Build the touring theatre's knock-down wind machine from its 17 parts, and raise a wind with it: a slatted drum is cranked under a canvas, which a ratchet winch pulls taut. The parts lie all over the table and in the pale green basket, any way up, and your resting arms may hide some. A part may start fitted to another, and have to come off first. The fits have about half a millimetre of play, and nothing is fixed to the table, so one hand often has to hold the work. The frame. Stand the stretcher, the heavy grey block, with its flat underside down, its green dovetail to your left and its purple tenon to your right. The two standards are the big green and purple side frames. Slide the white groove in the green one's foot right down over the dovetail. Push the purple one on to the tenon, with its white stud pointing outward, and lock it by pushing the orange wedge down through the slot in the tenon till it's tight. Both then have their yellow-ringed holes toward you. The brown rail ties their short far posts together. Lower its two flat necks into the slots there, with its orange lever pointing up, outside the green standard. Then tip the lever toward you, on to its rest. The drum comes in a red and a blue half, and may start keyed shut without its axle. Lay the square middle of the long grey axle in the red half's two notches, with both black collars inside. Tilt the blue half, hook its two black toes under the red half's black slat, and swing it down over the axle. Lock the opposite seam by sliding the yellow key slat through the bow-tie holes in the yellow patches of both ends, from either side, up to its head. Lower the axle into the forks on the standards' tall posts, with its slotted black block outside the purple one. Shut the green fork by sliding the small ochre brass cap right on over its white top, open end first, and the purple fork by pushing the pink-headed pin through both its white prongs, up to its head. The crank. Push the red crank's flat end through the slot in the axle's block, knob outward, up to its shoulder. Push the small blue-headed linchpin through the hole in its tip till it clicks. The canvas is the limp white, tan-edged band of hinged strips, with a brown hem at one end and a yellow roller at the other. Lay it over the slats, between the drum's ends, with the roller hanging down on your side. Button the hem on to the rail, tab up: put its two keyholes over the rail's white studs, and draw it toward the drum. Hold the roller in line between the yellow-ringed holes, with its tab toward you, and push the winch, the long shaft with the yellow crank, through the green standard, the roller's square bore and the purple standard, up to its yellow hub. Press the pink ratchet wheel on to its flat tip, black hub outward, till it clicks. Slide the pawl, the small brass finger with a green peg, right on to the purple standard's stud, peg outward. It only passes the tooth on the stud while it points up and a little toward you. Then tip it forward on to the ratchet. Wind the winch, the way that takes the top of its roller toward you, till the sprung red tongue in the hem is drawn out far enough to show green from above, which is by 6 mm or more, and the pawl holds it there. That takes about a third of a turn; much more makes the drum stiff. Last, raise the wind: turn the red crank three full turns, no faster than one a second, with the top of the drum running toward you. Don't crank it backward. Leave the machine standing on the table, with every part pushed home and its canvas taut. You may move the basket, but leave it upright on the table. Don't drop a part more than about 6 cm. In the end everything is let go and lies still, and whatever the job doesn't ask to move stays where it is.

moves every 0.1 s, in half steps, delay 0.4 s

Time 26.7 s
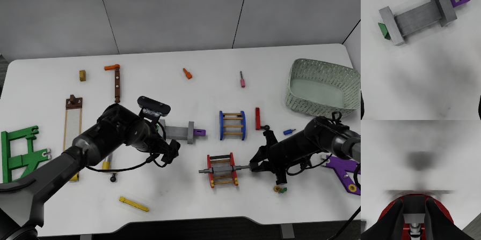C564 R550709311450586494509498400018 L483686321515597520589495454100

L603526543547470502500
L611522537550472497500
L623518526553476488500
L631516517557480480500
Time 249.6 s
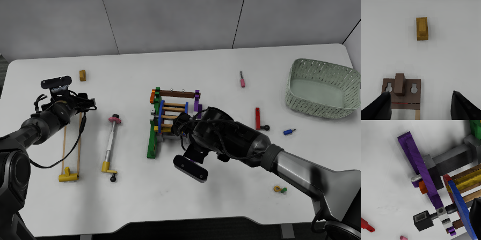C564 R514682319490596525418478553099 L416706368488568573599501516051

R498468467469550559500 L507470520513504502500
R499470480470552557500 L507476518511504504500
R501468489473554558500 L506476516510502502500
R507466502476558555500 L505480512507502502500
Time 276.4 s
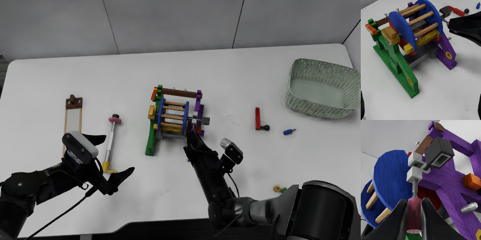C564 R507688329471526592550586492011 L462671310561559554567498426099

R501498520
R501498520
R501498520
R501498520
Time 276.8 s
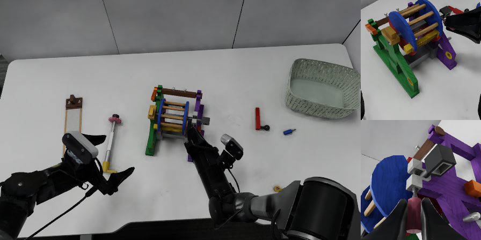C564 R507688332471526592550586492011 L462671310561559554567498426099

R502498514
R501498510
R501498507
R501500507
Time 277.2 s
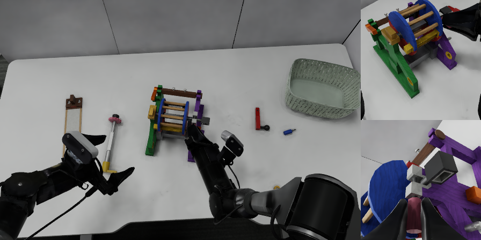C564 R508688334471526592550586491011 L462671310561559554567498426099

R501500507
R501498507
R500500506
R500500506
hold
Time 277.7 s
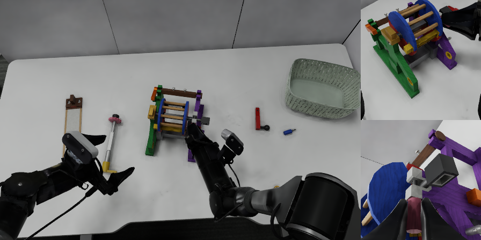C564 R508688334471526592549587491011 L462671310561559554567498426099

hold
R500500500
hold
hold
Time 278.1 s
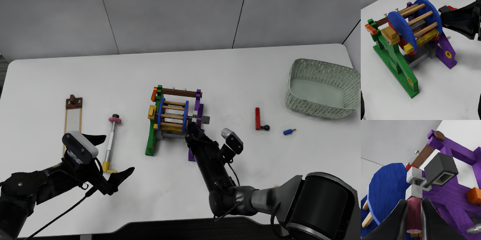C564 R508688335471526592549587491011 L462671310561559554567498426099

hold
R499500498500500500514 L466532522489482509460
R496500498500498500509 L433562542479464518460
R505494472500498500505 L402582558474448525466
R512488440 L384588565475442529486
R531482441497498487500 L379578567484440530500
R547476460493498474500 L376568567489442530500
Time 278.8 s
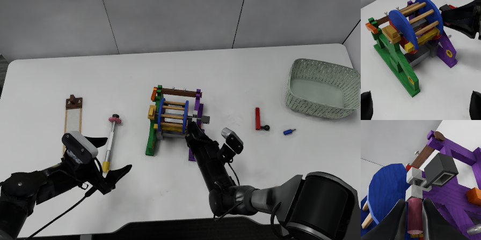C564 R508688336472526592548587490021 L459673311556562555571498430064

R559482486489492457500 L383554564498446528500
R565492499483486443500 L392544561504452526500
R565508499479476436500 L378540576509446529500
R542512493484478453500 L412524560508460522500
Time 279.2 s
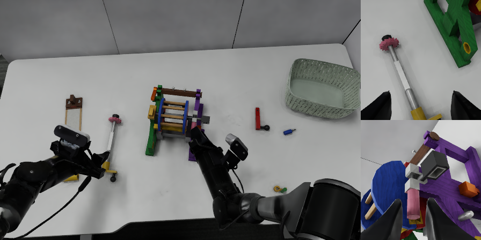C564 R511687330472528592550586489020 L443687319530576557588501453051

R518514487491484474500 L446508538509476513500
R504508486497492490500 L477498517505490506500
R500504484499494496500 L491498511503496503500
R501502486 L492498509
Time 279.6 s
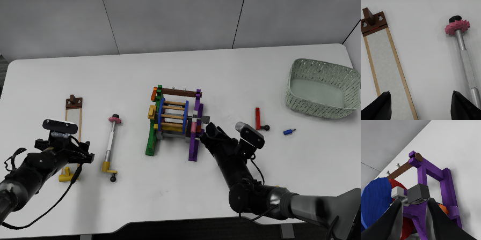C564 R521684332477543587572568486020 L425696328502579561597514478051

R501502486 L492498509
R499502490 L495498507
R498500494 L497498505
R496500495
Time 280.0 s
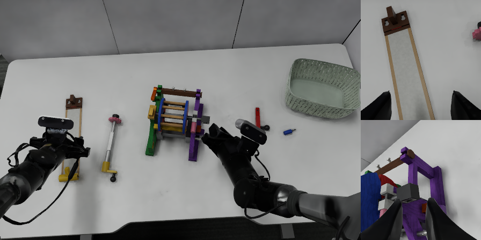C564 R523685331476547585576563486020 L422696330495578563597518485051

R496500495
hold
hold
hold
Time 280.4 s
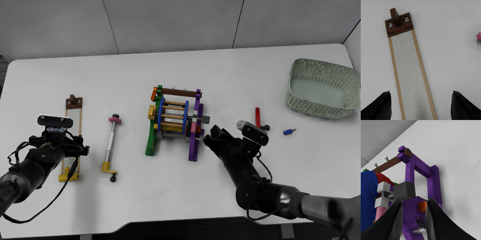C564 R523686330476548585577562487020 L421696331494577563597519486051

hold
R513502497494484484540 L466512516505486506500
R513502497494484484540 L452518539518480506500
R509504498497488487540 L461514544523484502500
R517508496493480480540 L433522581542472503500
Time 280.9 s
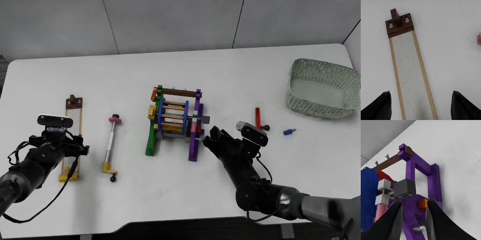C564 R523686330476548584577562487020 L421696331494577563597519486051

R526504491492464470532 L447528595552476493500
R527498482494450463515 L464524599558482485500
R519482470506436464500 L506514584558496466500
R506474471512440474500 L534512571556508455500
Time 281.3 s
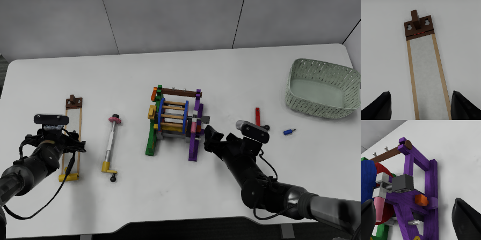C564 R524686329472552581582556492076 L414699336485572568597523497051

R506476474511450480500 L532504544538508465500
R510486484505468485500 L518496521521506482500
R511486488508476488500 L505492509509502495500
R511486491509480492500 L500492503
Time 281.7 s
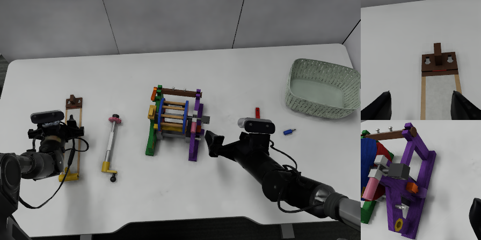C564 R528683325458558570589540521099 L410707352486549586599508512051

R508476488513474494500 L498494501
R504478489510478497500 L497496500
R499468480520464493500
R499458472531452490500
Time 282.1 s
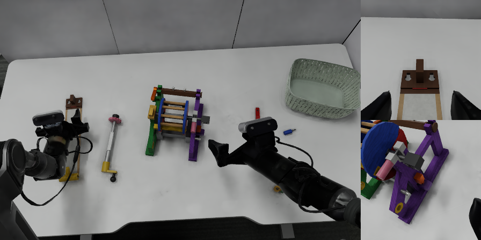C564 R529681322451558565587532538099 L413707355492543590600499510051

R497458466541444489500
R493464461545442488500
R493476474532460491500
R495486488517480496500
